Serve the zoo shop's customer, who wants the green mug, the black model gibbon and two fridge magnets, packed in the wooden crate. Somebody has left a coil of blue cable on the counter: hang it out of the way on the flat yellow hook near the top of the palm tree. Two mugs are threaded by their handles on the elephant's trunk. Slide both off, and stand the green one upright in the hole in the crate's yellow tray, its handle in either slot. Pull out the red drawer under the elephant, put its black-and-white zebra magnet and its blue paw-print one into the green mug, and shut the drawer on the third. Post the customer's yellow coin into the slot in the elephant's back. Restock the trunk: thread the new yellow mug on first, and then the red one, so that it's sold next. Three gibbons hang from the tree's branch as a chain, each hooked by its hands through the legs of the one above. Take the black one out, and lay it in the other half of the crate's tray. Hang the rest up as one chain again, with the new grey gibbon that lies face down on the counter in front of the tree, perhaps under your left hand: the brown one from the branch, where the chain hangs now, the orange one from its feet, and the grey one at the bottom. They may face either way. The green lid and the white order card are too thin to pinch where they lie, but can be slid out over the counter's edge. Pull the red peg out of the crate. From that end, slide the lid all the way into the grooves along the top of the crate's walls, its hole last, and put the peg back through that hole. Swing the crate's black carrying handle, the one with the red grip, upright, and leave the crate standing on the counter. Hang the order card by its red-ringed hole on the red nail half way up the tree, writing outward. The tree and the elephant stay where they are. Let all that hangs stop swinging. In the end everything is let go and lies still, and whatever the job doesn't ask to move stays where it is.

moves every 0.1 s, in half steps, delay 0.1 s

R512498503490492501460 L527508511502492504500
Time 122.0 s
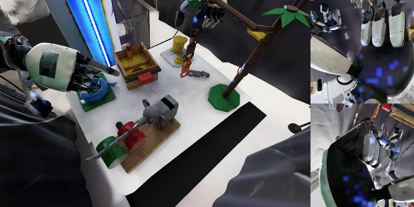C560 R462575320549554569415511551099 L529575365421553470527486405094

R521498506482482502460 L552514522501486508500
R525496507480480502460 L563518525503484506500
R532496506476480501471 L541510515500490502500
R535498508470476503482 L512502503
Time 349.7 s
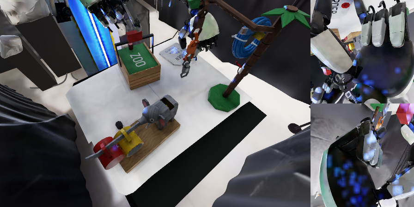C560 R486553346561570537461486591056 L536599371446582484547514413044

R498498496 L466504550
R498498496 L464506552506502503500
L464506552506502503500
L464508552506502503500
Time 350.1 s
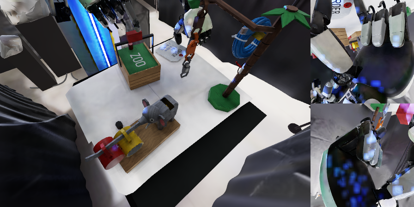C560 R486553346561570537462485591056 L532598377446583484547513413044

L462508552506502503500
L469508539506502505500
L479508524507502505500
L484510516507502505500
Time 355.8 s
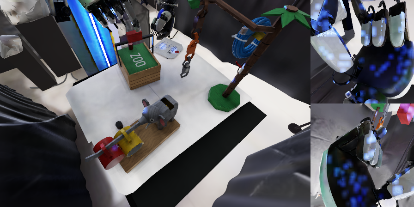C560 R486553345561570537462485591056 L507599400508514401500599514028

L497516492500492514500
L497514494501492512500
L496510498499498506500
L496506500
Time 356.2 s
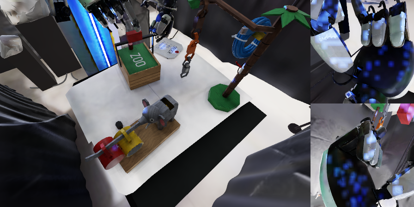C560 R486553345561570537462485591056 L507602399513515402491599514028

hold
hold
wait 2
L513500493
L525502489500502498500
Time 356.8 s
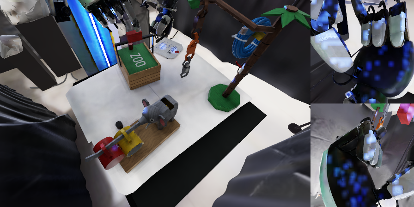C560 R486553345561570537462485591056 L507602398513515402490599514028

L528502487
L521500492
L517500494500504498500
L515500494
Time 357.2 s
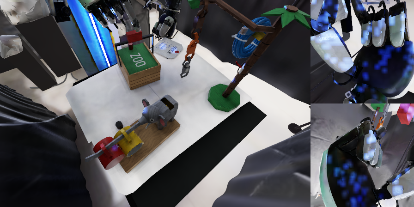C560 R486553345561570537462485591056 L511602396512515402491599514028

L517500494
L517500494
L517502494500504498500
L515502494
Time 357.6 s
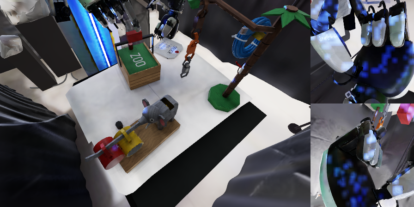C560 R486553345561570537462485591056 L513603395511515402491599514028

L509500495
L504500498
L502498500500500500474
L502500500500500500474
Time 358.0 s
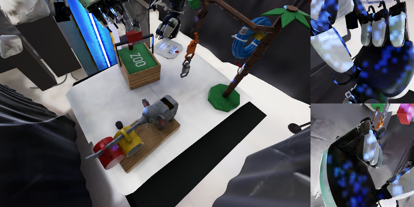C560 R486553345561570537462485591056 L515603395510515402492599514018

L502500500500500500484
hold
hold
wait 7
L498486502
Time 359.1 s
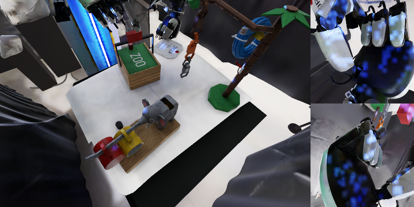C560 R486553345561570537462485591056 L515603395510515402492599514005

L498474504
L500468502
L496466502
L498478500
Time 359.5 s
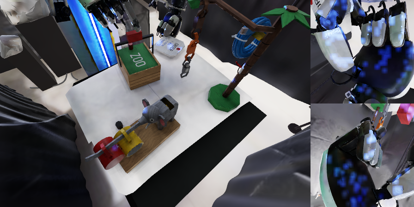C560 R486553345561570537462485591056 L516598395510515402493599514005

L498488500
L498496500
hold
hold
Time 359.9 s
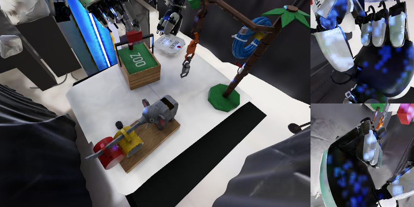C560 R486553345561570537462485591056 L516597395510515402493599514005

hold
L500488504493506487499
L501476506487512474499
L512472501485510470499
L517472496483508470499
L523474493483510470499
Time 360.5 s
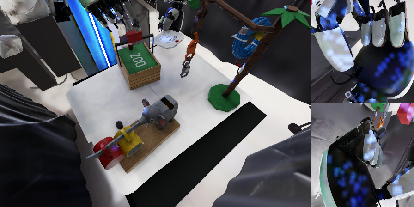C560 R486553345561570537462485591056 L515593396501505400511599505005

L525476489483510470499
L532478484482512468499
L537480478480512467499
L539484472479512469499
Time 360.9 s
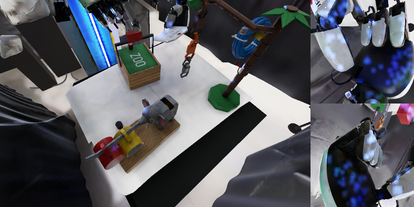C560 R486553345561570537462485591056 L519589393491494401531595492005

L540484468481512470499
R521518508495490511537 L545486463481512470499
R542534517489478523537 L547488459479512469499
R561540527487474527529 L554490454480512467499
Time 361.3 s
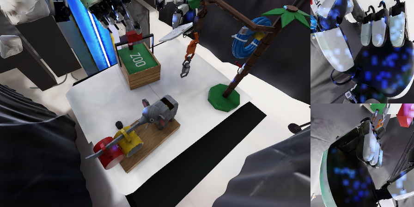C560 R487555345556574537459486590068 L527586388479485403549584477005

R565538532487474525517 L556492452480512467499
R565538532487474527510 L557492446479514469499
R565538532489476527507 L559492442479514469499
R547524526494484515505 L539496460486508480499
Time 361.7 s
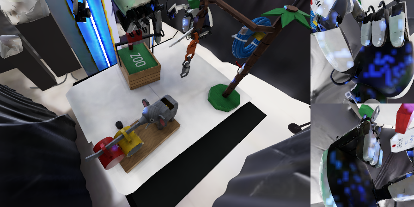C560 R499563349531588536446486583086 L538584377464479409564566459005

R545524525494486515505 L537498460488508482499
R546532521489484523500 L544502453488510479499
R544528521492488519500 L535502458490508483499
R547528528492488517500 L543498455488506482499
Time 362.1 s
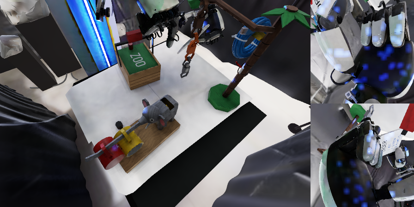C560 R505568351519593533441484579087 L544584371456477413568555452005

R549532526489486523500 L546500447486510480499
R546530523492488519500 L542502450488508481499
R549530528492490519500 L542502450488508481499
R551534528489490523500 L545502445488508481499
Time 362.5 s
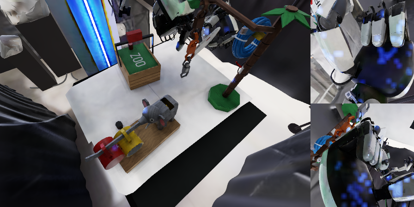C560 R513573354503596527438481576087 L552583362449477417571542444005

R547530528492492521500 L540502450490508483499
R545528529494496519500 L540502448488506484499
R541526525494498517500 L538502450490506485499
R538524522494498515500 L534502452489506487499
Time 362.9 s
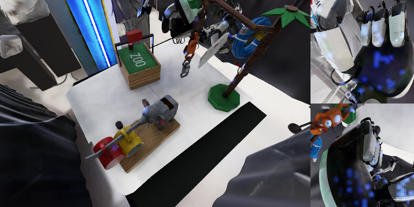C560 R521578357488597520438477574087 L560583352441478422572529437005

R526518521497498512500 L524502467493504491499
R526516519497502512500 L512504483
R524518515495504511500 L501504494
R524516515495504509500
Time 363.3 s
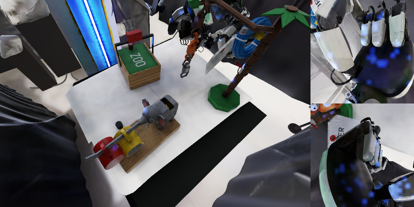C560 R527582359478596516440474576087 L564584347438478425572522434005

R520516516497502510500
R513510512
R511508511500502504500
R511508509497504506500
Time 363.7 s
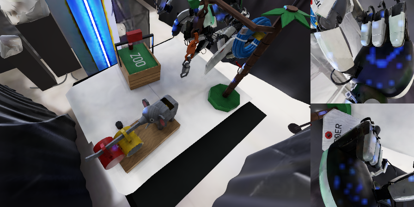C560 R529583361474595515443472577087 L563584347438478425572522434005

R513510510497506508500
R515512512497506508500
R513510514497506506500
R509508511
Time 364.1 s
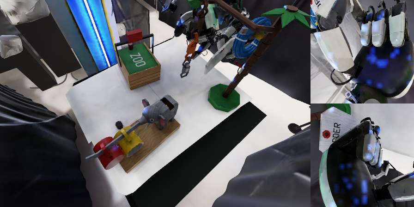C560 R531585361470594514448472580087 L563584347438478425572522434005

R503504508
R500502504
hold
hold
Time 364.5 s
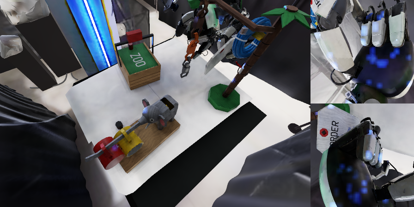C560 R532585362470594514448472581087 L563584347438478425572522434005

L508500487
L513498473
L510498479
L510498481498498500499
L510500481
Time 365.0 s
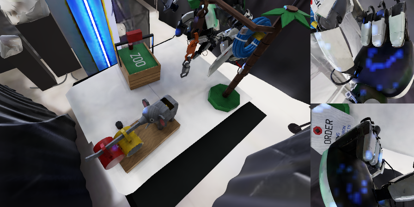C560 R532585362470594514448472581087 L566583343439478424572522435005

L508500479498500500499
L506500487
L505500489
L505500489
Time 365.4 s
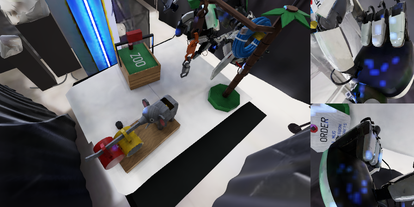C560 R532585362470594514448472581087 L567583340439477424573521435005

L506498487498500498499
L508498487
L508500485
L505500491
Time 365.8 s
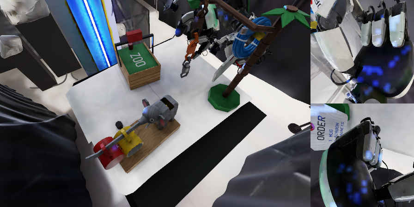C560 R532585362470594514448472581087 L568583338438477425573520434005

hold
hold
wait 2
L505500494
L510502487
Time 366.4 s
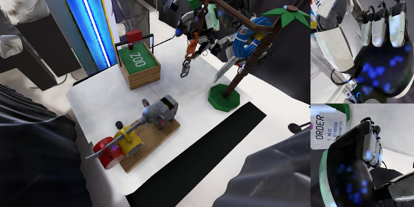C560 R532585362470594514448472581087 L568583337438477425573520434005

L507502489
L502502496
L500502496
L503502490
